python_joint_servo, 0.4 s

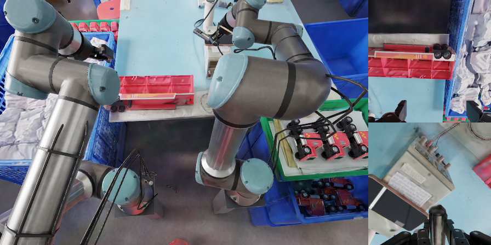R joints 73 -81 103 -129 -65 -53, 643 -166 235, 38 32 -87, -65 76 0, 27. L joints 71 -127 112 -102 -82 -16, 368 287 414, 48 -1 -88, 1 100 0, 87. Camera -163 25 930, 47 -3 -88, -7 -100 -1
right.servo_j([1.282, -1.413, 1.793, -2.255, -1.140, -0.925])
right.gripper.move(0.027)
left.servo_j([1.246, -2.218, 1.956, -1.784, -1.425, -0.275])
left.gripper.move(0.087)

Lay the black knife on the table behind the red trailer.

right.servo_j([1.316, -1.611, 1.785, -1.957, -1.092, -1.132])
right.gripper.move(0.000)
